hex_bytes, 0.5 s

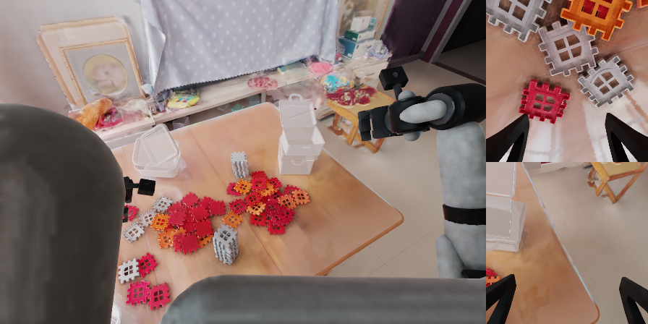R 340 362 477, 14 68 72, 98 -21 1, 89. L -352 621 396, 1 100 -1, 17 -1 -99, 67. Base. Camera 681, 0 72 69, 100 0 0

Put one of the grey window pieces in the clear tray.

80080080080080080002285E91578D80E8003873D9800800800
